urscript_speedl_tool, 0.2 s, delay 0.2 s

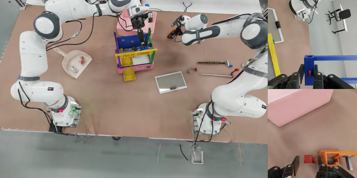R 325 1032 849, -40 86 32, 65 2 76, 38. L 64 744 529, 26 49 -83, -12 -84 -53, 20. Camera 1090, 1 95 32, 100 -1 0

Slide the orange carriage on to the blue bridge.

speedl(in_tool([0.002, -0.002, 0.000, 0.00, 0.00, 0.00]), a=5) # right
rq_move(139) # right
speedl(in_tool([0.000, 0.000, 0.000, 0.00, 0.00, 0.00]), a=5) # left
rq_move(255) # left
